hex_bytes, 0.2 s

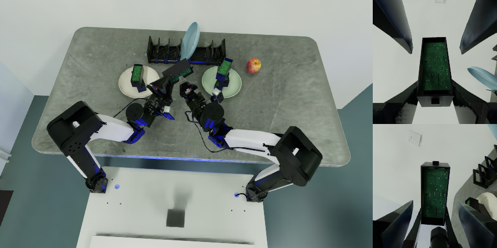R 5 652 508, -46 -9 88, 27 93 23, 60. L -45 659 530, 50 -29 81, 27 95 18, 40. Camera 920, 2 89 46, 100 -2 0

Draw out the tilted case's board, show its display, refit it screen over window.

7F87F98487F17F181952E8027FA7FF7FD7F1ABAFFF
